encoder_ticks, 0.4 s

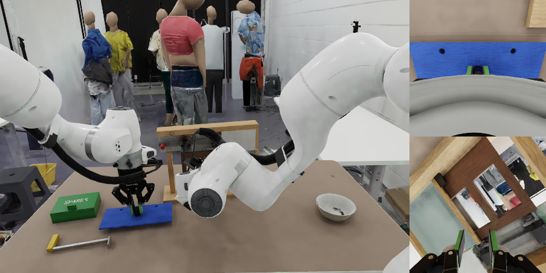R joints -2 12 53 -131 -113 121 -5, 535 -30 150, 96 -3 -27, 19 78 59, 39. L joints -17 1 -6 -134 -1 135 -28, 465 216 41, -1 0 -100, 10 -100 0, 21. Camera -268 -27 581, 93 1 -37, -1 -100 -4
2023,2180,2652,560,759,3421,1991,39,1851,2060,1985,525,2041,3582,1734,21

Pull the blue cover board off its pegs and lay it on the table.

2058,2224,2617,570,673,3378,1847,40,1851,2076,1985,521,2041,3602,1737,0
